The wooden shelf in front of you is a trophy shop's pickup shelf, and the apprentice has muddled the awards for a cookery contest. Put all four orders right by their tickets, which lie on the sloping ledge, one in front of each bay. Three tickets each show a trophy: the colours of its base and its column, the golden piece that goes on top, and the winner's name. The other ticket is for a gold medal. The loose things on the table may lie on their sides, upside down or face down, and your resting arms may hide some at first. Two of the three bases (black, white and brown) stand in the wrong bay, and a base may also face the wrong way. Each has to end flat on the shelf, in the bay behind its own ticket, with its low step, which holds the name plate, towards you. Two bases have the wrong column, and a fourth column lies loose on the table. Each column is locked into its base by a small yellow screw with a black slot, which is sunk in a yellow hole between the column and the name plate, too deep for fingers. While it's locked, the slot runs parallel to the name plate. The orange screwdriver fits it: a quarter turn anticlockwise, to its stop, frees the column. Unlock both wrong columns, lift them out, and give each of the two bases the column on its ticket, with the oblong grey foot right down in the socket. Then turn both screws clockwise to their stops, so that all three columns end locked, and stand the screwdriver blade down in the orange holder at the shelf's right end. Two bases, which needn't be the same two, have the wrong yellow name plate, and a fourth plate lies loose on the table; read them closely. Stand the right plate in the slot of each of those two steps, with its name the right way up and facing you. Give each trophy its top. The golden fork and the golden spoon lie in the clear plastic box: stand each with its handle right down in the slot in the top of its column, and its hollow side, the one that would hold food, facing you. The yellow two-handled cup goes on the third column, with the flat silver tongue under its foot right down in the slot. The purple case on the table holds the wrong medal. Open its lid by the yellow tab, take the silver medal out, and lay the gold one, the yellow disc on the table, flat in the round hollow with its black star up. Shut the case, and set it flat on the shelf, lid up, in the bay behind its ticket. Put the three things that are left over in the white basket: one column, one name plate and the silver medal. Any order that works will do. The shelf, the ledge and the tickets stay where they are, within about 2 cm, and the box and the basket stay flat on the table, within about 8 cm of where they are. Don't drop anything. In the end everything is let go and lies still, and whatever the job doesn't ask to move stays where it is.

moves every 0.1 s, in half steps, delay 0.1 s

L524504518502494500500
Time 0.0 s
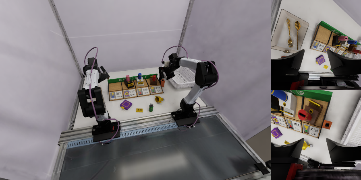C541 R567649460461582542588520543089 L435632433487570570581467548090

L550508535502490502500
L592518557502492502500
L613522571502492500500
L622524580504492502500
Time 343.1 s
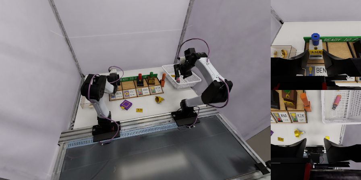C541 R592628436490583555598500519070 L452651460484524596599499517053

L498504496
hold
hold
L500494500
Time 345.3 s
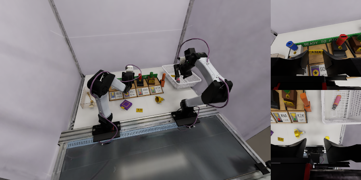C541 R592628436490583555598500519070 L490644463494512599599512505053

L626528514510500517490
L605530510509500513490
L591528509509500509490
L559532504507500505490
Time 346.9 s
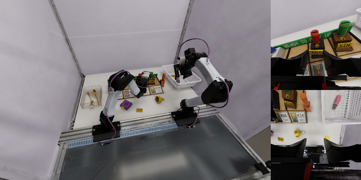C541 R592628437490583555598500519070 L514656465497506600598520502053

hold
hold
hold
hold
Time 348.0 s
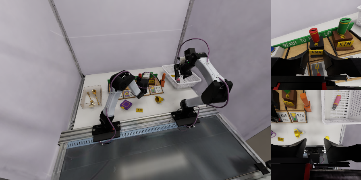C541 R592628437490583555598500519070 L515658465496507600598521502053

L500504500
L500506502
L498508504
L498508504
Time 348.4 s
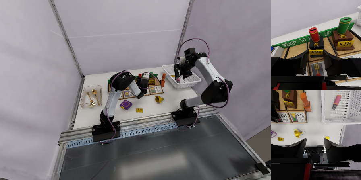C541 R592628437490583555598500519070 L515658465496506600598521502053

L496508504
L498510504
L498510502
L500510504
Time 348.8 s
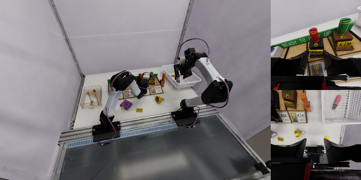C541 R592628437490583555598500519070 L515658466496506600598520503053

L498512502
L498512504
L498512502
L500512502
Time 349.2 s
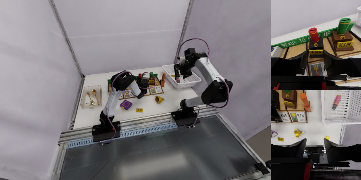C541 R592628437490583555598500519070 L516658466496506600598520503053

L498512504
L502512502
L506512499
L506512499
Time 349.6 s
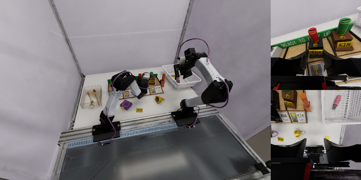C541 R592628437490583555598500519070 L516659466496506600598520503053

L508508499
L506504501
L508502501
L504504502498500496490
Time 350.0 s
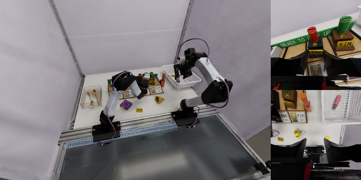C541 R592628437490583555598500519070 L516660466496506600598521503053

L502504502499502490490
L500504502498502484490
L498506502500502478490
L498506500500502476490
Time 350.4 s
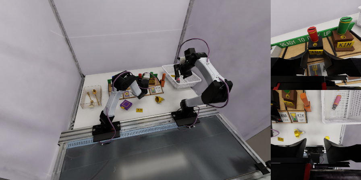C541 R592628437490583555598500519070 L516660467495506600598518504053

L498508498500504476490
L496508496500504478490
L492508497500504478490
L490510497500506480490
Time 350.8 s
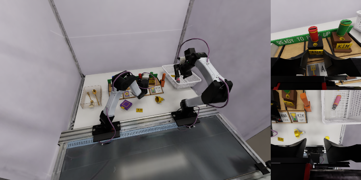C541 R592628437490583555598500519070 L516660467495506600599510505053

L490508497500506480490
L490504497500504484490
L492502497501504488490
L492502497499504492490
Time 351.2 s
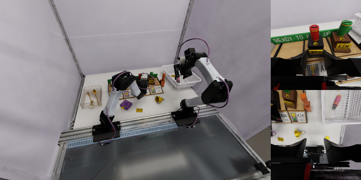C541 R592628437490583555598500519070 L516661466496506600600504504053

L492502497499504494490
L492500497499504494490
L494500497
L496498496
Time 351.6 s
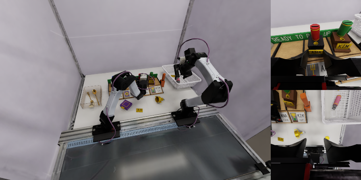C541 R592628437490583555598500519070 L515662466497506600600501503053

L498496498
L498498498
hold
hold
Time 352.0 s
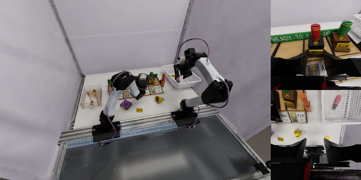C541 R592628437490583555598500519070 L515662466498507600600500502053

hold
hold
hold
hold
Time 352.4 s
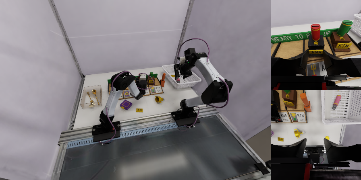C541 R592628437490583555598500519070 L515662466498507600600501502053

L500498500500500500518
L502498500500500500518
L502498500500500500517
hold
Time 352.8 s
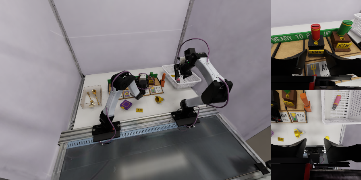C541 R592628437490583555598500519070 L515662466498507600600501502069

hold
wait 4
R485510491496510500500 L501496472
R470520485492520503500 L501496444502496498500
R435540468484524504500 L488500423494498501500
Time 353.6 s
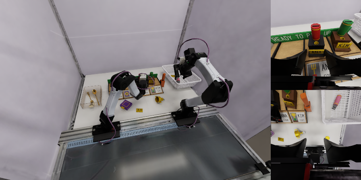C541 R591628436490583554598500519070 L514662465498508600600502502070

R414552458478530506500 L484502415488498501500
R388566449472530505500 L453494428480496498500
R378572442468532503500 L424492439472492499500
R373576438468532501500 L402494443466490501500
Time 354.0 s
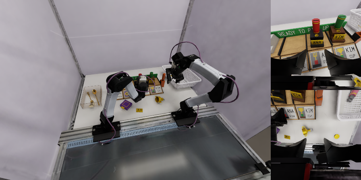C541 R573635429487588545598505518070 L513659452500513599600502499070

R373578436466532499500 L392500442460490504500
R375576438468532497500 L389510436454492506500
R372570442470532501500 L389520428449496509500
R364564443472530501500 L386524419445498509500
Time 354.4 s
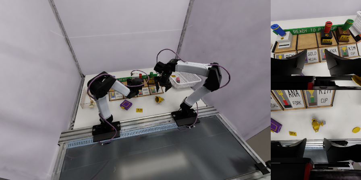C541 R550652416496597524599502510070 L496649444496526597600497505070

R354556444472528505500 L381526411441498510500
R350548444473526509500 L376526404437500510500
R356546444471524507500 L373524398433502509500
R375540450472520505500 L373510396430504507500
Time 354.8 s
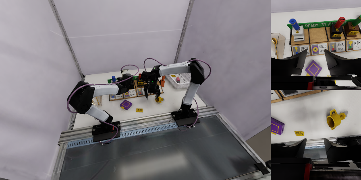C541 R530663407500599511600500502070 L477645433494544589600498508070

R389534455476516504500 L377488395432506503500
R416522464482514504500 L383476397436506500500
R437512472486510503500 L385474395438508500500
R456502480488508501500 L398478403444508499500
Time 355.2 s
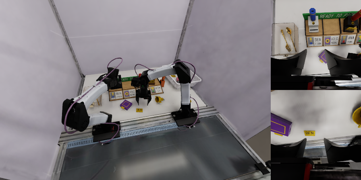C541 R515671402500600501600500497070 L455636421490563577599498515070

R466498485490508501500 L409478414447508497500
R475496488492506501500 L431482432457510496500
R483496490494504499500 L445484449465508493500
R489492493 L466492465473510495500
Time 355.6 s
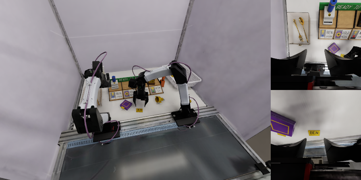C541 R512672400499600498600501495070 L440630411486573567598500521070

R491490495 L480498478477512494500
R496490496 L487498487483510496500
R498488496 L485496493487506495500
R498490496 L488494499492504497500
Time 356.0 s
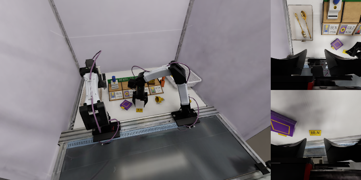C541 R511672400499600498600501494070 L435629407487579559598500520070

R500490496 L494496503494504497500
R502490496 L501500506494506497500
R506494495 L501500508496504496500
R508498495 L501500510496504496500
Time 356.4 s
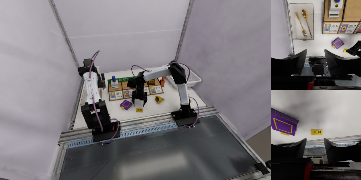C541 R509671400497600497600502494070 L434628406488581558598501520070

R506500497 L499498510
R504502500 L499498508
L500500504
hold
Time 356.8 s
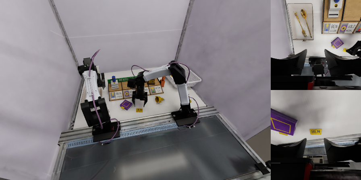C541 R510671400499600497600501494070 L434628407490582557598499518070

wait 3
R497520506502500504500
R493542513503502506500
R497556512
R505570510
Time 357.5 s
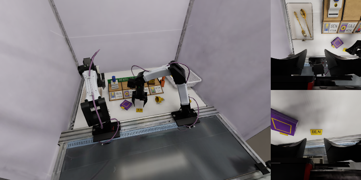C541 R509673400498600497600502494070 L434628407490582557598499518070

R511564507500502498500
R511552505
R507534505
R507524505
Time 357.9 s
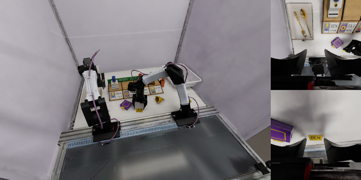C541 R510680399499600497600501494070 L434628407490582557598499518070

R507516505
R509516505
R511516505
R513516505
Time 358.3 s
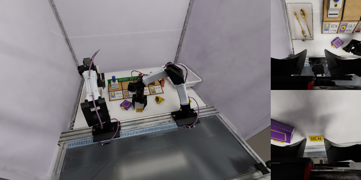C541 R510681400498600497600502494070 L434628407490582557598499518070

R511512505
R506506503
R502504502
R500504502
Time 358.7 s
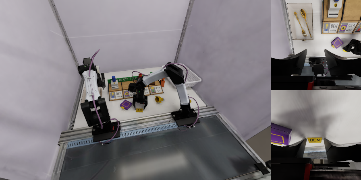C541 R511682400499600497600501493070 L434628407490582557598499518070

hold
R500502502502498498460
R500502502502500498460
R498502502502500500460
R498502502502500500460
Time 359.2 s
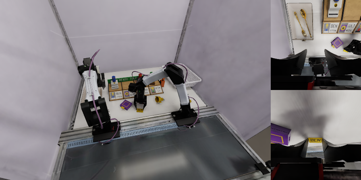C541 R511682400499600496600501493053 L434628407490582557598499518070

R498502502502500500460
R498502502502500500460
R498502504
R498502504
R498502504
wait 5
R502480502504498498490 L468500483500480500500
R506458501504496496490 L438500466500462500500
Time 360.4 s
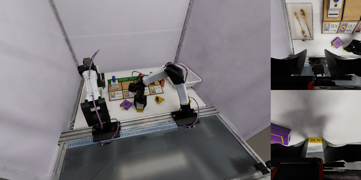C541 R511682400499600496600501493053 L434628407490582557598499518070

R496444518518490500490 L408500447500444500500
R480428538531486507490 L397502438500436500500
R455420559554472517490 L412506442498444498500
R438412568571460525490 L425508451496452498500
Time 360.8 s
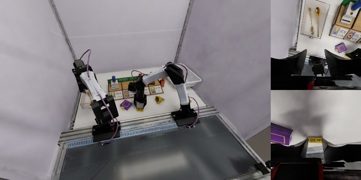C541 R511681403500600503600500495053 L420627400473580553589500546070

R425404576585450532490 L451508467496468498500
R410396585596446537490 L468508479498480496500
R406394590600448540490 L483506490498490498500
R412396589602450538490 L490504497500494498500
